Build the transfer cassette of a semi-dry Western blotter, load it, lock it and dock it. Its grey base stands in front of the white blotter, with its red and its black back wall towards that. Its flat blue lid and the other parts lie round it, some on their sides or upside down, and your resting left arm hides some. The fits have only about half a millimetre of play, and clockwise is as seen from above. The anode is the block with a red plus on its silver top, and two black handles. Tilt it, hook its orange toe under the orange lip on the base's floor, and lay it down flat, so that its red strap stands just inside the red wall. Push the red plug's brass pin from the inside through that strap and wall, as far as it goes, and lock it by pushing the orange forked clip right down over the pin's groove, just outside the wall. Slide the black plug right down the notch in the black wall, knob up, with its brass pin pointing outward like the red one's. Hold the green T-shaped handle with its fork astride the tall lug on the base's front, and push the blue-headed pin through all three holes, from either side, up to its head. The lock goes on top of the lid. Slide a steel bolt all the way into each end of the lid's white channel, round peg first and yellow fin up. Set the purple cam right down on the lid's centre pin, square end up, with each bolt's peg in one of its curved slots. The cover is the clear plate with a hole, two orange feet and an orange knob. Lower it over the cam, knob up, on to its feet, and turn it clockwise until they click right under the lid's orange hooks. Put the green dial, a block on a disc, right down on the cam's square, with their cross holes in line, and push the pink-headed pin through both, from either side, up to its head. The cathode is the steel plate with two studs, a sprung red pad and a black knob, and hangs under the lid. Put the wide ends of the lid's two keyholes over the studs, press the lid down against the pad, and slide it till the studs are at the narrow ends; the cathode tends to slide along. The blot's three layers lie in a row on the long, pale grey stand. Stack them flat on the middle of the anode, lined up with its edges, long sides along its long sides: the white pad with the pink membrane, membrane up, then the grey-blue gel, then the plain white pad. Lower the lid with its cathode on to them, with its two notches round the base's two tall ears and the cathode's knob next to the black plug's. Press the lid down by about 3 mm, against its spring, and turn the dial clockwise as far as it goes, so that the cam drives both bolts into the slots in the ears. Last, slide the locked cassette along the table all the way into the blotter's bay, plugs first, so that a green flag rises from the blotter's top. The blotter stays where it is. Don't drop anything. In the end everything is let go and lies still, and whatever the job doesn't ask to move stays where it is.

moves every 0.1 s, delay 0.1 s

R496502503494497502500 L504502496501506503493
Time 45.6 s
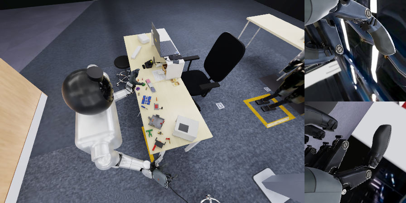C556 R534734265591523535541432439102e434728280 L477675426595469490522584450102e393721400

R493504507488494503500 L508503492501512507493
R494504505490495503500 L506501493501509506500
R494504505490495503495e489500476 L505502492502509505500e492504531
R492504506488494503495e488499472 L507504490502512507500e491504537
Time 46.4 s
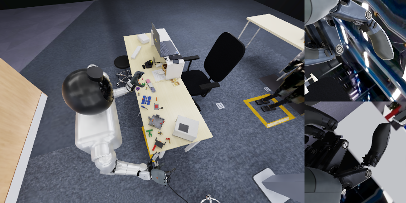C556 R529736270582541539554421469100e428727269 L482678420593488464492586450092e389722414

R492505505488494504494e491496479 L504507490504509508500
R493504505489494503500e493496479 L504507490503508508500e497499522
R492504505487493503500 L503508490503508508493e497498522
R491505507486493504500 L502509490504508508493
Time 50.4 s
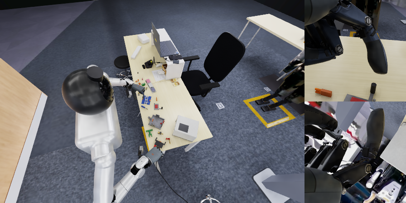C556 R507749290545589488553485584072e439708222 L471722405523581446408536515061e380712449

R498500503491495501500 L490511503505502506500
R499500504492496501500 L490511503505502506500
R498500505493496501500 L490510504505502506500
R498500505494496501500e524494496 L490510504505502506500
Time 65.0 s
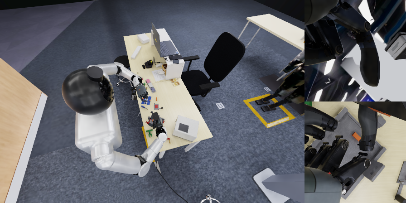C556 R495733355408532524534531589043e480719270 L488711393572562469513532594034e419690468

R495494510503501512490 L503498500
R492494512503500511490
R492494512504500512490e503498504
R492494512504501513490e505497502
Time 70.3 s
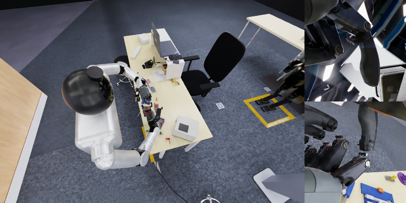C556 R483720375419449528514530594043e478719282 L495710387573561469514531594034e429687465

L502502497
L502502497
L502502497
L502501498
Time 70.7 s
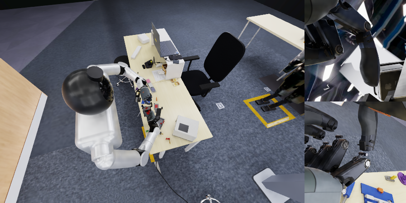C556 R483720375419449528514530594043e478719282 L496711386573561469514531594034e430687464

L501501498
L501502497
L502502497
L502502497
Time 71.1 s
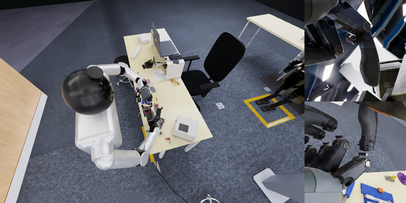C556 R483720375419449528514530594043e478719282 L497711386573561469514531594034e430688463

L502502497
L502502497
L502502497
L501501498
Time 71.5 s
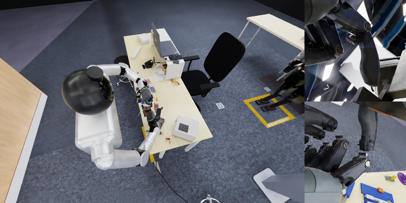C556 R483720375419449528514530594043e478719282 L498712385573561469514531594034e431688462

hold
hold
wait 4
L500500499500500501469
L500500500500500501469
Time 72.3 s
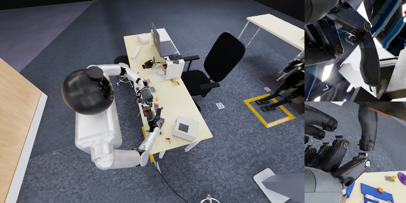C556 R483720375419449528514530594043e478719282 L498712385573561469515531594024e431688462

L500500500500500500492
L500500500500500500492
L500500500500500500492
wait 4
R500500500500500500528
R500500500500500500528
R500500500500500500519
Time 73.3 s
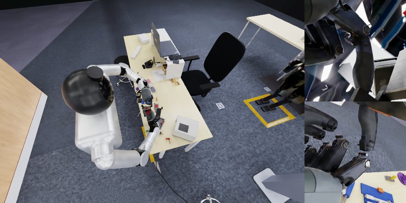C556 R483720375419449528514530594049e478719282 L498712385572561468515531594014e432688462

R500500500500500500506
hold
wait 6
R505503498
R510506496
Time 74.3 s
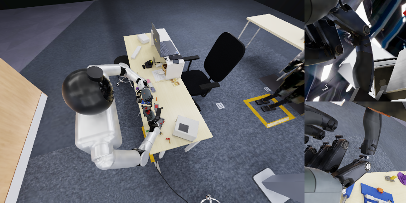C556 R484720375419449528514530594057e478719283 L498712385572562468515531594014e432688462

R513506496
R513506496
R511505494500499496500
R510504492499498493500
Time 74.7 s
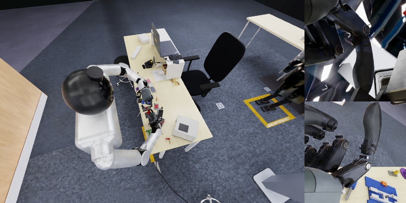C556 R488723373418450528514529595057e480718283 L498712385572562468515531594014e432688462

R511504490499498492500
R510505490499498493500
R508504489499497490496
R507503487499496487500
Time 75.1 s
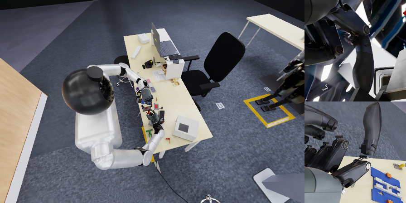C556 R491725369412459525514528595057e484716283 L498712385572562468515531594014e432688462

R506502490499497491500
R506502490499497491500
R505503488499496488500
R506501491499497491500
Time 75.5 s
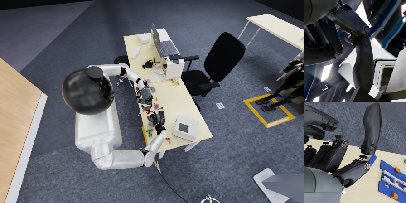C556 R493726365406473520513527595057e487714281 L498712385572562468515531594014e432688462

R505501490499497491500
R505502487499496488500
R506502488500497489500
R507502488500496489491
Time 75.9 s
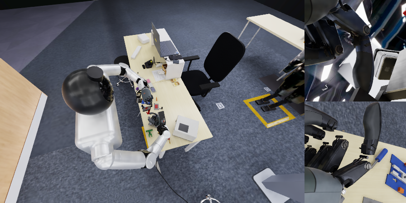C556 R494727361402487515511526596057e490711278 L498712385572562468515531594014e432688462

R507502487499496487491
R506500491499498492500
R505500490500498492500
R506502488499496488500
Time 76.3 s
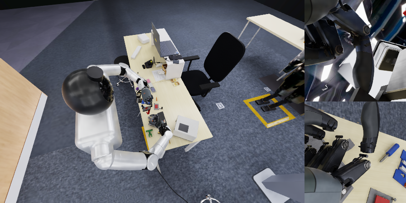C556 R496727356401501510510524596051e493709276 L498712385572562468515531594014e432688462

R507501488499496489500e512489490
R507500488500496489494e512488489
R508502486499496486494
R506500490499498491500
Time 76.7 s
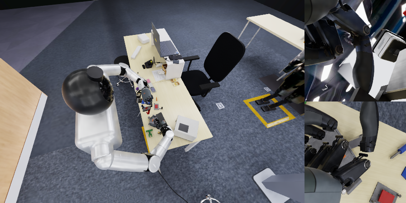C556 R498728352402518503508523597047e496706273 L498712385572562468515531594014e432688462

R505501490499498492500
R505503487499496489500
R506501487499496489500
R506501487499496488495e510487487
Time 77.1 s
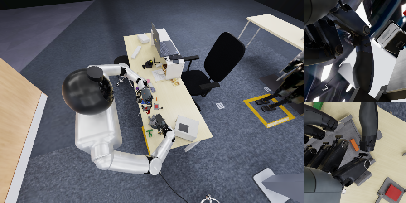C556 R500729348405532499506523597046e498704270 L498712385572562468515531594014e432688462

R506502486499496487495e511485485
R508500490500498491500
R506500491500498492500 L501506500499495502492
R505502489499497489500 L502512500498490504492
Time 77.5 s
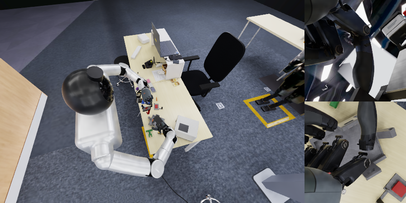C556 R501729343411545494504522597040e501700265 L498713385573562470513531594014e431689462

R506502487499497488500 L500516499498489505492
R505501492499498493500 L499510498498494503492
R504501493499498494494 L499510498498494503492
R504501491500497492494 L501513498498491504492
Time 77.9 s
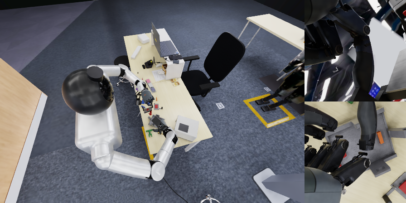C556 R503730340418556490503523597039e502698262 L499717385573564477499534594014e429692461

R505501490500497491500 L499516498498490505492
R504501493499499495500 L498509498498494503492
R504501492499498493500 L499509498498494503492
R504502489499497489500 L501512498498491503492
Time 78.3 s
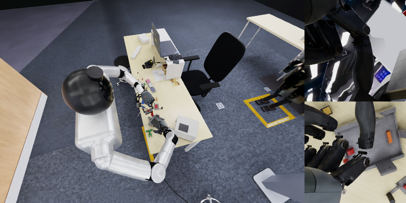C556 R504731337424564486502523597034e503697260 L500722385572567484486536592014e427695459

R506501487500496488500 L500516497498490504492
R504501491500498493500 L499510497499494503492
R504501493500499494494 L499509498498494503492
R504502491499498492494 L501512499498491504492
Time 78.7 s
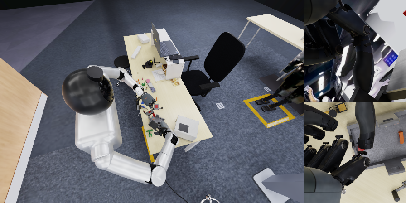C556 R505731333434573483500522597033e503695256 L500726385571570492474537589014e426698457

R504501489499497491500 L500516498498489505492
R504500494500498495500 L499510498498494503492
R504501492500498494500 L499511498498494503492
R505502489499497490500 L501513499498490504492
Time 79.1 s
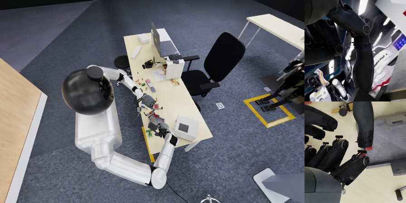C556 R506732330442579481499523597028e503693254 L501730384569573498462538584014e424701454

R506502487499496488500 L500516498498489505492
R504501492500498493500 L499510498498494504492
R504500491500498493500 L499510498498494504492
R505501489499497489500 L501513499498491504492
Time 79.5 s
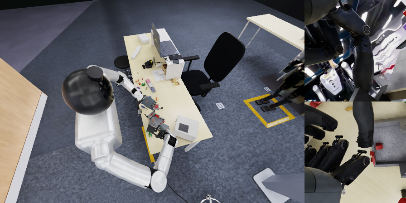C556 R508732327454586478497523597028e503691250 L502735384565576505449538577014e423705451

R505501487499497488500e495500488 L500517497497490505492
R504501491500498493500e495503493 L499511498498494503492
R500502496 L499510498499494503492e501503495
L501513499498490504492e501504491
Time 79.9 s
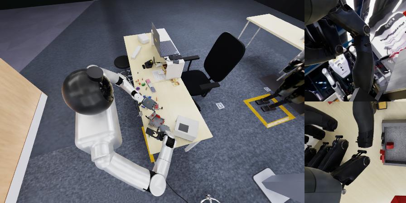C556 R509733323465591476496524597028e502691247 L502739384560579510439538569014e422707447

L500516497498490505492
L498511497499494504492
L499510498498494503492
L501512499498491504492
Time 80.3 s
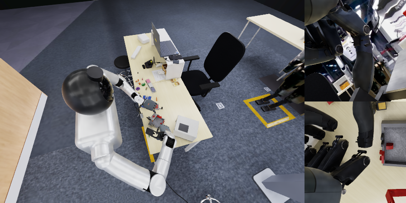C556 R509733323465591476496524597028e502691247 L503744384555582516429536561014e422709444

L500514498498491505492
L499510497498494503492
L499510498498494503492
L500510498498494503492
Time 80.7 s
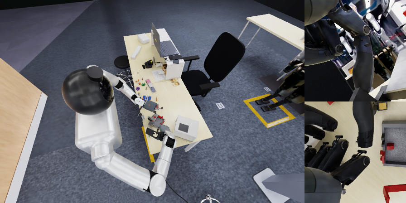C556 R510733323466591476496524597028e502691247 L503748384550585519421535551014e422712439

L499510498499494503492
L499509498499495503492
L499509498499496503492
L500508499499496502492
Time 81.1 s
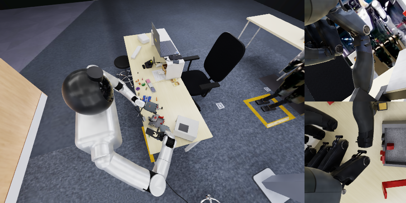C556 R510733323466591476496524597028e502691247 L504751384545586522416533544014e421713436

L499506499499497502492
L499505498
L499506499
L498506499
